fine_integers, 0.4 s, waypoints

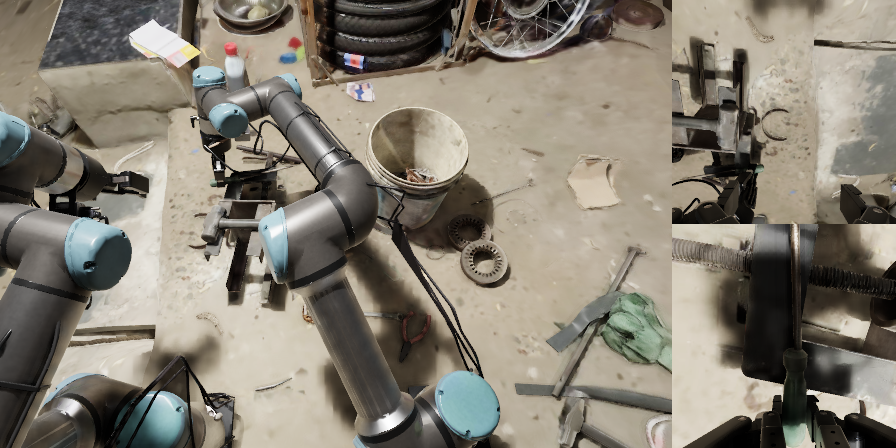R 650 247 117, -20 14 -97, -97 -16 17, 23. L 376 337 411, 44 1 -90, 0 100 1, 88. Camera -120 -47 1004, 56 -2 -83, -7 -100 -2
64966,24720,11678,23408,-20268,-3786,2333,37609,33683,41121,64,26823,94,8758

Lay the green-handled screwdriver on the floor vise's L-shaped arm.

64955,24741,11671,23416,-20262,-3786,4477,37610,33683,41120,64,26824,95,8760
